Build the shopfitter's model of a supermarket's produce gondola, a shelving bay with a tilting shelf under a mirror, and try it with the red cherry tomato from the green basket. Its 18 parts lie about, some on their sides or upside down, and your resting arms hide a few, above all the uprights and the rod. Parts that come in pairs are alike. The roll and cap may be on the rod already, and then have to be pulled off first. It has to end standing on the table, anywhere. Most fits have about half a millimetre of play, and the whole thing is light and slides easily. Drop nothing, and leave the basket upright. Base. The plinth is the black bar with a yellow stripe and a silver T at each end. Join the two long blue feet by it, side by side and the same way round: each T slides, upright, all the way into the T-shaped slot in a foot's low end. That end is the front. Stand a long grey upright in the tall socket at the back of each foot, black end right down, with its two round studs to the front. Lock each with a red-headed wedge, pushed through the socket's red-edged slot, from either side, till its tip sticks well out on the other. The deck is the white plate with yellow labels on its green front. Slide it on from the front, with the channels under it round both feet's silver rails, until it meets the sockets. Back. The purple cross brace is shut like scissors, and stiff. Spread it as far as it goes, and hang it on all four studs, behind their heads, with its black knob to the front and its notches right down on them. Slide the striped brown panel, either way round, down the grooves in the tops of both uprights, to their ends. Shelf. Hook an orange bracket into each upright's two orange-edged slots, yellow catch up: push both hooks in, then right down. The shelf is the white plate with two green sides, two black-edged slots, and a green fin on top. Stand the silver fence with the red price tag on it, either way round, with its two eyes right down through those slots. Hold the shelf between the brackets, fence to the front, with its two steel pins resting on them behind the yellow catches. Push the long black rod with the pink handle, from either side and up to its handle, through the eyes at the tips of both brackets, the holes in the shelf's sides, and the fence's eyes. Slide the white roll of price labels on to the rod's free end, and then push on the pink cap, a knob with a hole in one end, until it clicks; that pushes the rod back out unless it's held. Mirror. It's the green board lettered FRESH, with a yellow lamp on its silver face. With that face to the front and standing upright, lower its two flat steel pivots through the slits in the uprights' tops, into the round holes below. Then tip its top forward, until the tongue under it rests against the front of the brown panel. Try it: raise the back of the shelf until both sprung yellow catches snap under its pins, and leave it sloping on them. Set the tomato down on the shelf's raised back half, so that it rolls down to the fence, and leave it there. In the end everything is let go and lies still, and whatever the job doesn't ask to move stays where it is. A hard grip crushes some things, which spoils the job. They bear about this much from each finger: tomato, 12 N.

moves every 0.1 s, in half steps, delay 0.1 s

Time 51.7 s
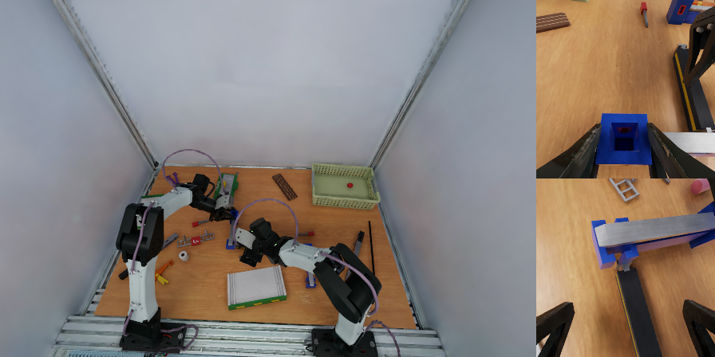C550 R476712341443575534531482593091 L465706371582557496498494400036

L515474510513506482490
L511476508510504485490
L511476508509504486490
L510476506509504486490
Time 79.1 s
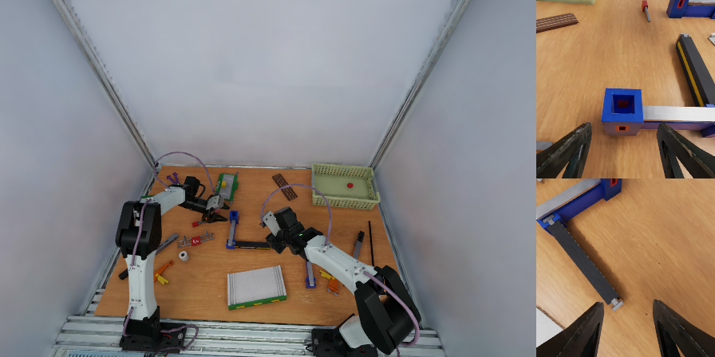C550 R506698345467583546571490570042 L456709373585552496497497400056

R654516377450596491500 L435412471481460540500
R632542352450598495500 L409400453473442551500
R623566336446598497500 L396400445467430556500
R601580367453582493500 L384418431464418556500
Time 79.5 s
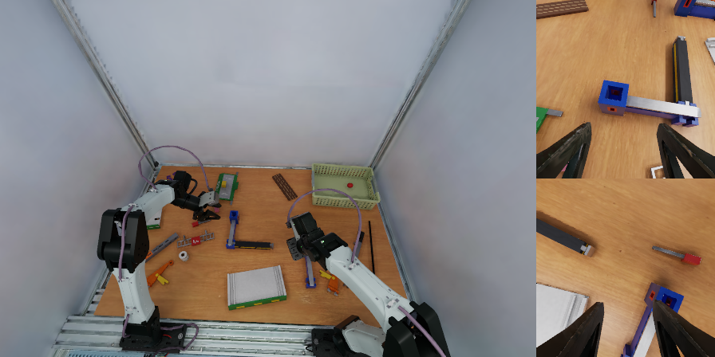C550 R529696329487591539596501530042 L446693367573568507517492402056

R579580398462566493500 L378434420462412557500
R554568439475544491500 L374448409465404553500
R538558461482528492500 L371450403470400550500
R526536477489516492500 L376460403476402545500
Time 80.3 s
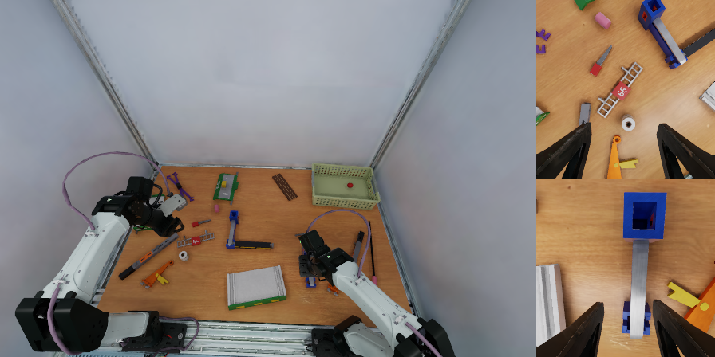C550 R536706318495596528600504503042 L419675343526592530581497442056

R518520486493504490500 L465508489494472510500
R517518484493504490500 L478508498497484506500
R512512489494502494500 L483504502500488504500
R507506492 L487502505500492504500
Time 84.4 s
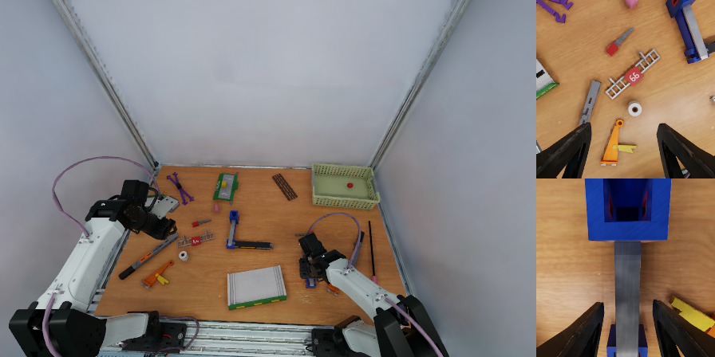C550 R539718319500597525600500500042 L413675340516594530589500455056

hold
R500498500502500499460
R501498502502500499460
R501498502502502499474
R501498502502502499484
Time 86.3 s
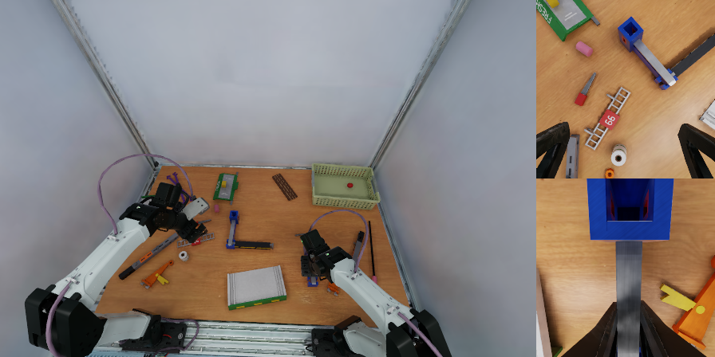C550 R539709319500597525600500500016 L439682347531588537570505429092

R444452578499504498490 L658592506521568466500
R419452607500506500490 L655600489518572461500
R392458628501506502490 L641594467517572459500
R379466635504508503490 L633582452516572458500
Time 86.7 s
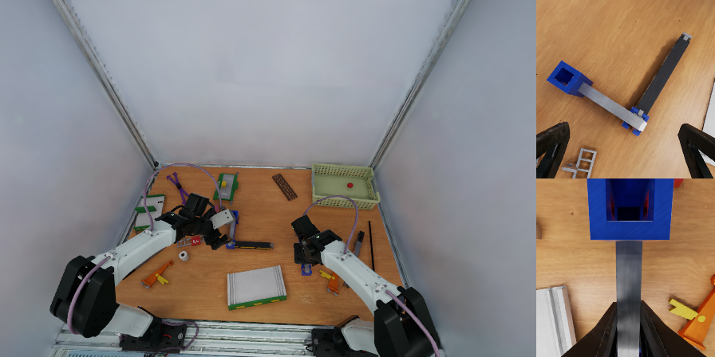C550 R532704329501597523600499500016 L462698347553581527544500410092

R376486625501508502490 L601552455516558462500
R377504614500508500490 L577530461516546466500
R406526580500508500490 L546508475515528476500
R437538552500508500490 L526498484512518484500
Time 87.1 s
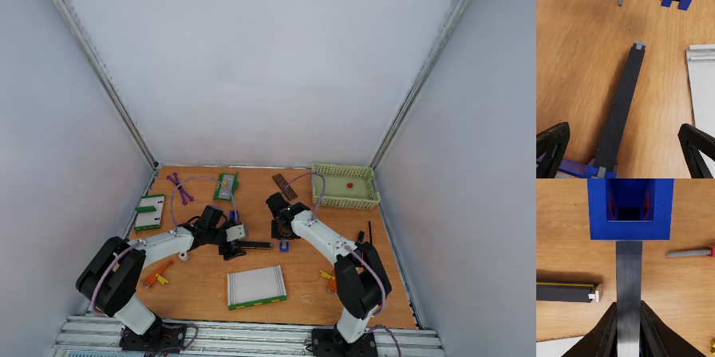C550 R511704351500597523600501498016 L477709341571570512518499402092

R471534522502506499490 L512498489506510490500
R483522518504504500490 L504502486502506495500
R482506521508502502490 L501508486
R484502517508502502490 L499510485
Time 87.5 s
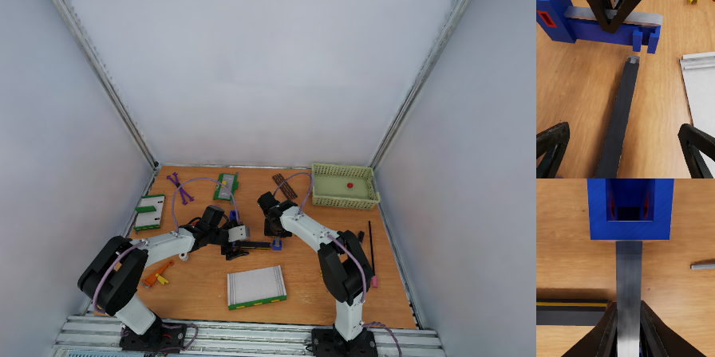C550 R509709352501598521600500496016 L478708341573567513515502401092

R487504514 L500508487
R490504510 L499506489
R489504508 L500502496
R490504507
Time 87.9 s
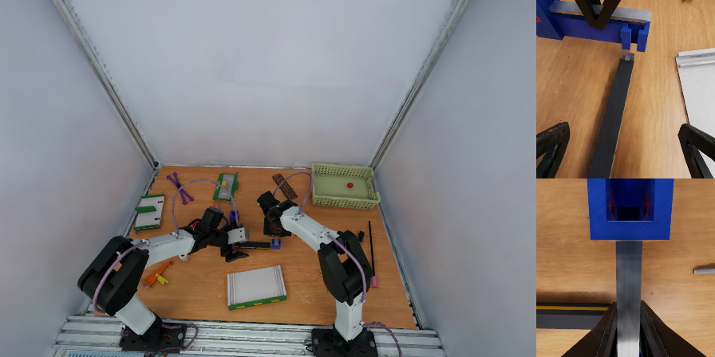C550 R508709353500597523600501495016 L478709339574567511514501401092

R490504507
R492502506
R495498507
R497494506
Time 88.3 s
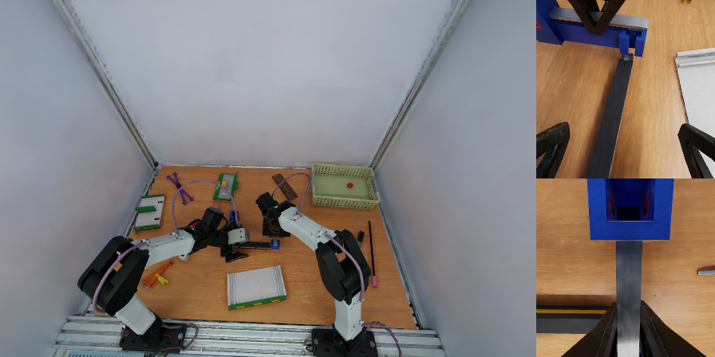C550 R507710353501597523600500495016 L478709339574566511514501401092

R497492506
R496492505
R497494504
R497494504
R499496503
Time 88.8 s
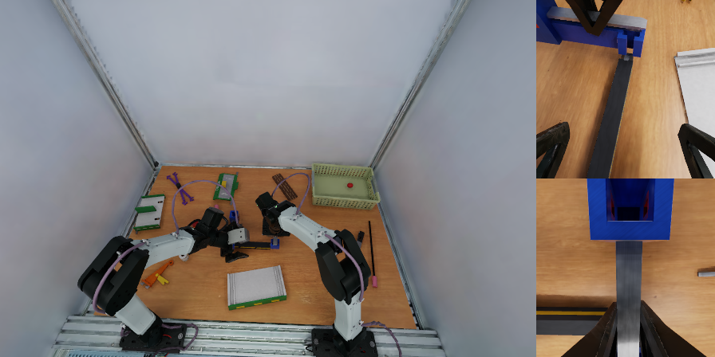C550 R507710353501597523600500495016 L478709339574566511514501401092

R498496501
hold
hold
hold
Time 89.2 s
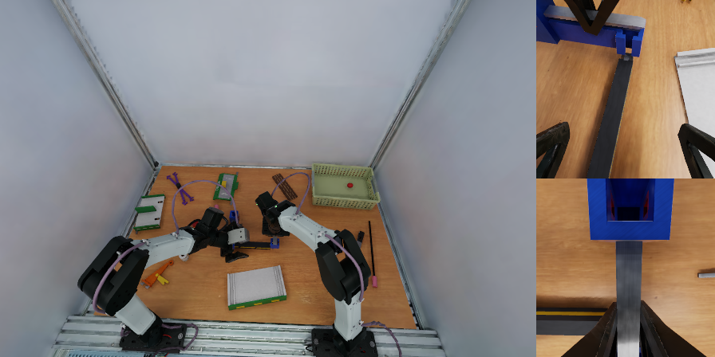C550 R507709354501597524600500495016 L478709339574566511514501401092

R498502501504500498490
R496504502507500496490
R496506502507500496490
R500510500
R505514497
R509520495
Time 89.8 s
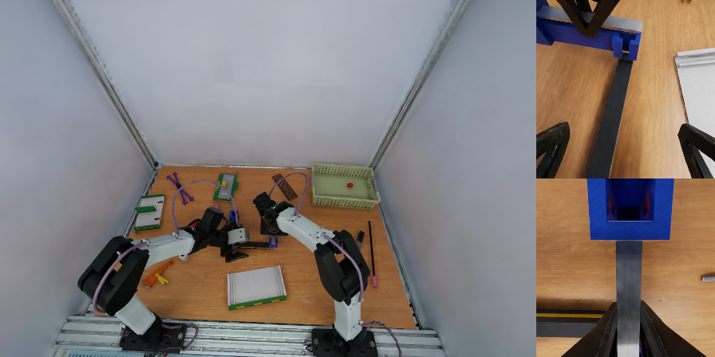C550 R505709354501596527600500496016 L478709339574566511514501401092

R510524493
R511530492
R512530489
R513530486495500496490
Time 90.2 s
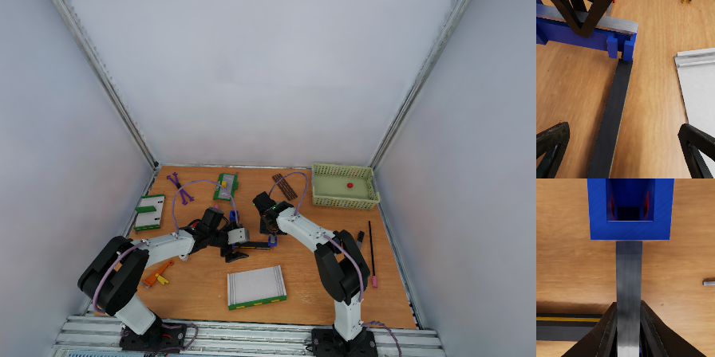C550 R505709356500596529600501496016 L478709339574566511514501401092

R515530485495500496490
R515530485493500495490
R516528483493500495490
R515526485493500495490
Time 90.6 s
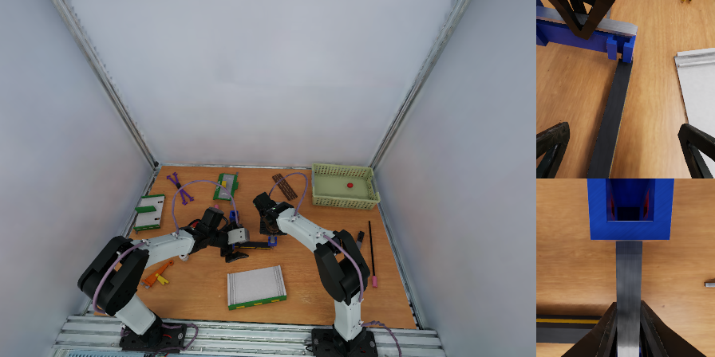C550 R505709356500596530600501496016 L478709339574566511514501401092

R515524485495500496490
R510518490
R508512494
R508512494
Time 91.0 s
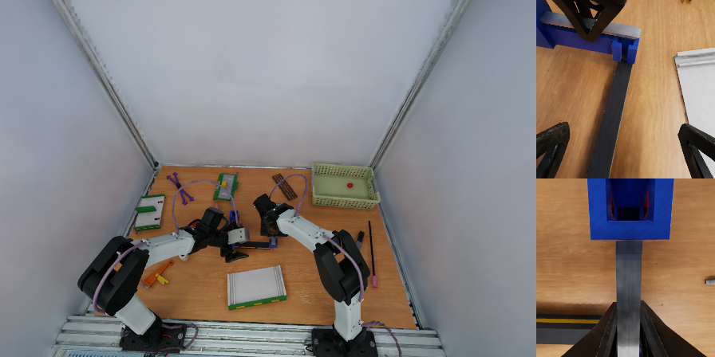C550 R505711355501596529600501496016 L478709339574566511514501401092

R508512494
R508512494
R508512494
R508512494
R508512494
R508512494
R508512494
R508512494
R504494495
R502474499500500500490
R504478495499502498490
R510480493498502496490
R510482490
R509484491
R510484493
R510486493
R510488493
R510488490
R510490490
R510490490
R510490490
R510490490
R510490490
R510490493
R508490494
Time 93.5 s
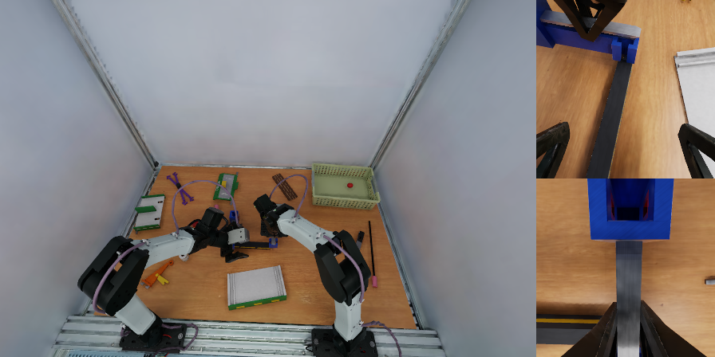C550 R506711354501596529600500495016 L478709339574566511514501401092

R504490495
R502488499
R497488504
R494488506
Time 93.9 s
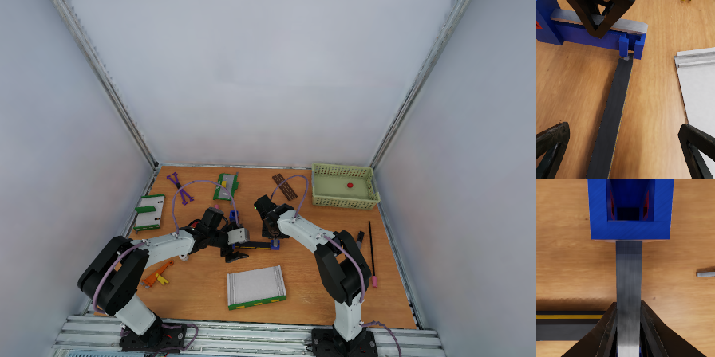C550 R508711353504596526600497495016 L478709339574566511514501401092

R491488509
R491490509505500504490
R491492509
R491494509
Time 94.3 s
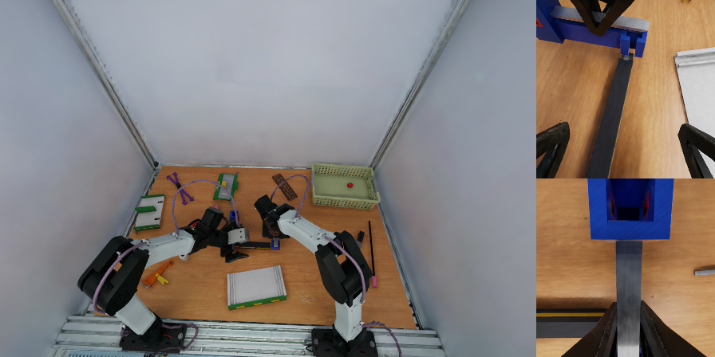C550 R508710352504596527600497495016 L478709339574566511514501401092

R491494509
R493496508
R493494508
R492496506
R494496506
R494496506
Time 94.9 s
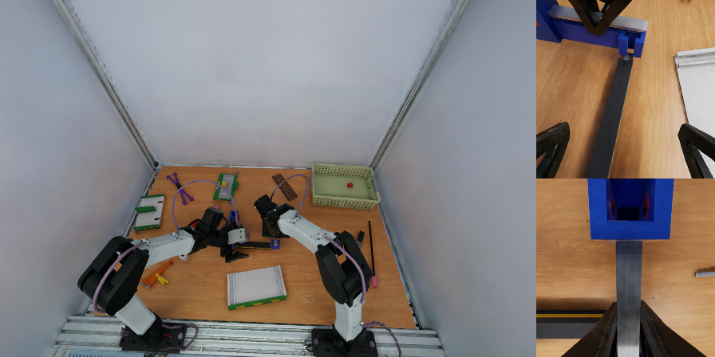C550 R507710353503596528600498495016 L478709339574566511514501401092

R495496503
R496496502
R496496502
R496496502
R496496502
R496498502
hold
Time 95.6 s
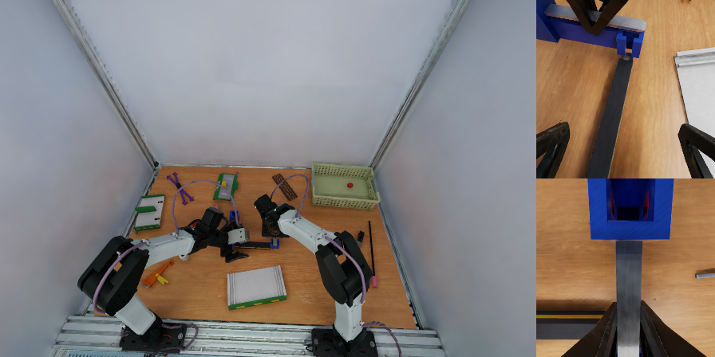C550 R507709353503596528600499495016 L478709339574566511514501401092

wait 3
R496504497502498499490
R496506497
R497508499
R502512499
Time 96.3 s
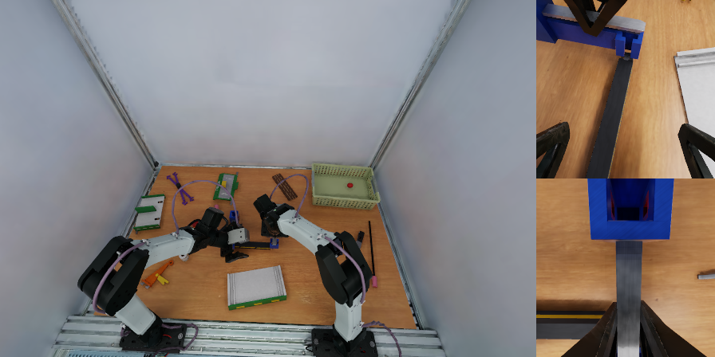C550 R506709354502596529600499495016 L478709339574566511514501401092

R505516497
R507522496
R508526494
R510526493
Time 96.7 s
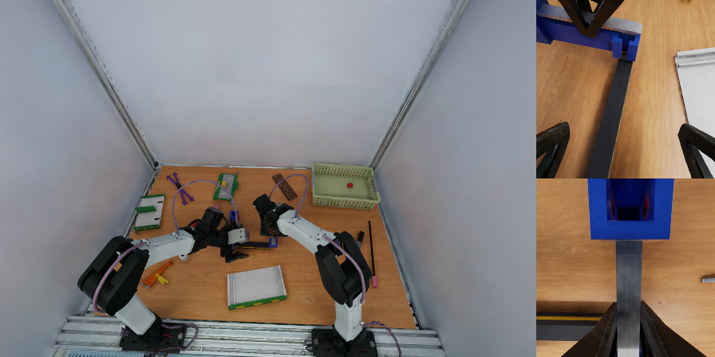C550 R505709355501595531600501495016 L478709339574566511514501401092

R510528490495500496490
R513528486494500494490
R513528486494500494490
R515528485494500494490
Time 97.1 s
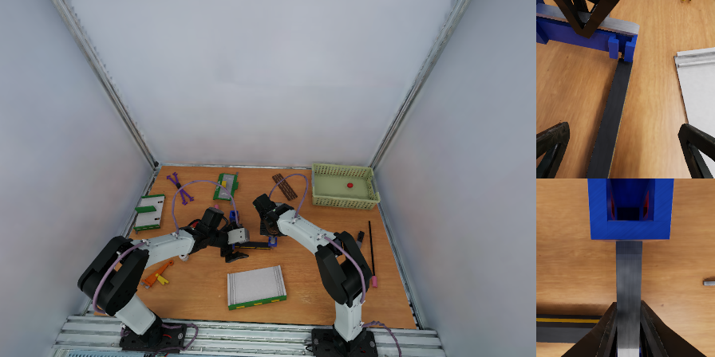C550 R505709355500595532600501495016 L478709339574566511514501401092

R515528485494500494490
R513528486494500494490
R510520490495500496490
R508514494
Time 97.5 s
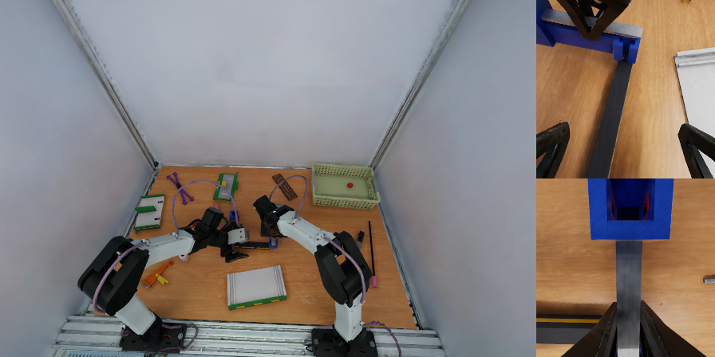C550 R506710354501595531600501495016 L478709339574566511514501401092

R508514494
R508514494
R508514494495500496490
R508514494495500496490
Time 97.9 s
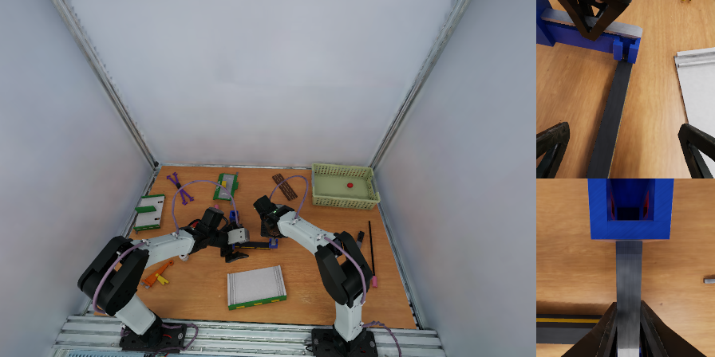C550 R506710354501595531600501495016 L478709339574566511514501401092

R508514494495500496490
R508514494495500496490
R508514494495500496490
R506514494495500496490
R506514494495500496490
R504494498496500497490
R500474500500500500490
R504478495498500496490
R508482494495502496490
R509482495
R509484495
R507484496
R507486496
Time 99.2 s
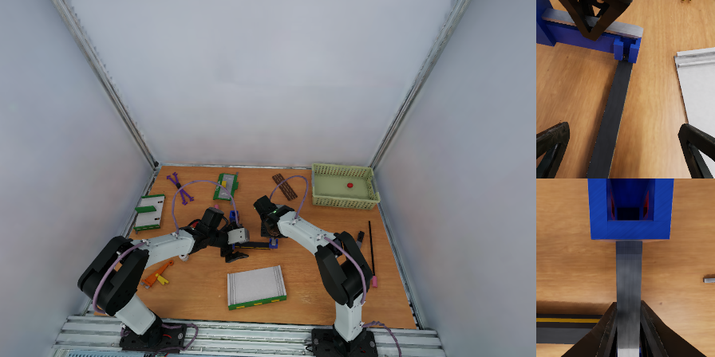C550 R506710354501595531600501495016 L478709339574566511514501401092

R507488496
R507488496
R507490496
R507490496
R507490496
R507490496
R507490496
R507490496
R506490499
R500488504
R497488511
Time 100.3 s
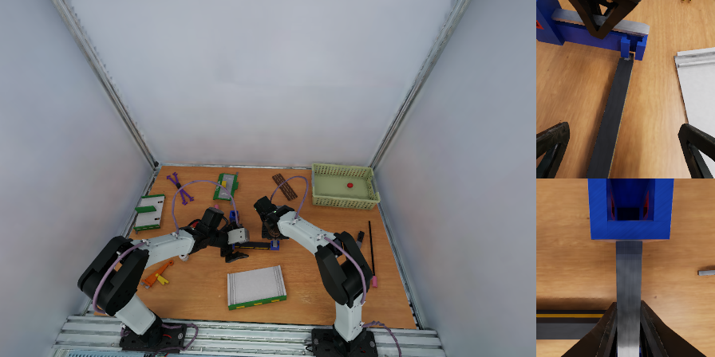C550 R508711351504596527600497494016 L478709339574566511514501401092

R492486515506500503490
R487486518507500505490
R487488518507500505490
R488490516507500505490
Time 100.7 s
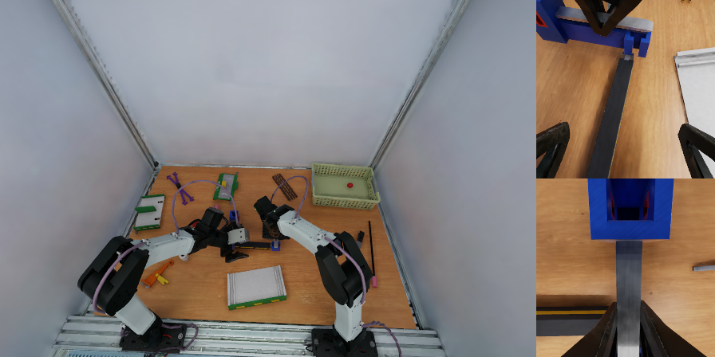C550 R508710352505596527600497494016 L478709339574566511514501401092

R492496511505500504490
R495498507
R496498505
R495498503
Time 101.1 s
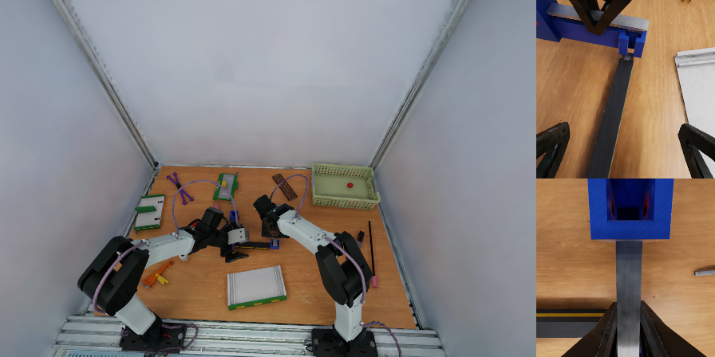C550 R507709353504596528600498494016 L478709339574566511514501401092

hold
hold
hold
hold
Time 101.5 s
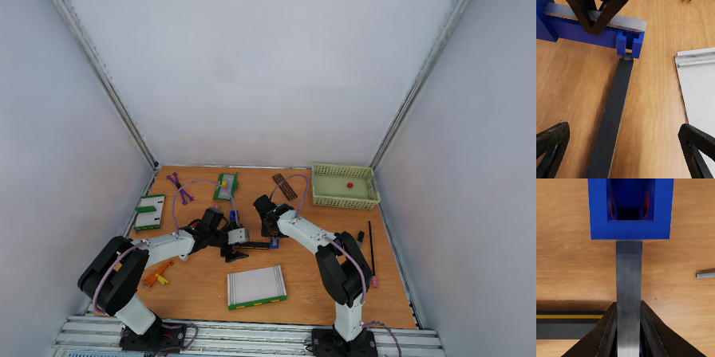C550 R507709353503596529600499494016 L478709339574566511514501401092

R504502498
R506504499
R505508497
R504510495
R504514495
R505518493
R507522492
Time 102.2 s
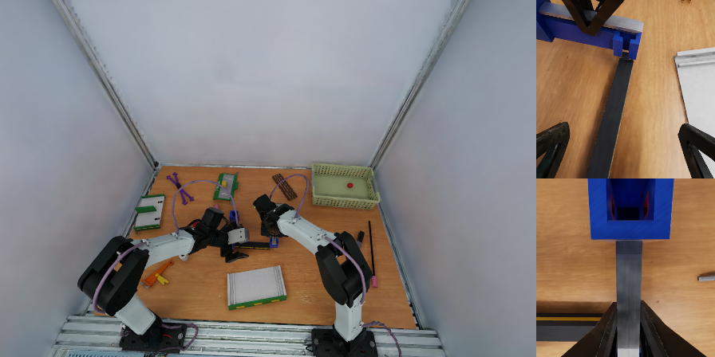C550 R506709354502595531600500494016 L478709339574566511514501401092

R510528488
R511528487495500496490
R512528484495500496490
R512526484494500497490
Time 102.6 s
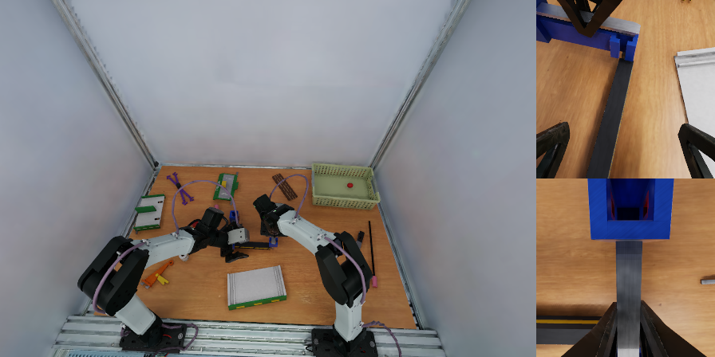C550 R506709355501595532600501494016 L478709339574566511514501401092

R512524484494500497490
R512522484493500495490
R512522484493500495490
R510520485494500497490
